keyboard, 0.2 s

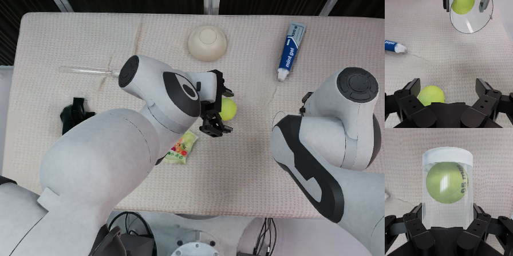R 277 938 218, 1 100 -1, -4 -1 -100, 71. L 94 947 266, 67 74 -4, -6 -1 -100, 85. Camera 1090, 0 97 23, 100 0 0

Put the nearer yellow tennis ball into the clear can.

R> x40 L> a9 f12 w9 j6
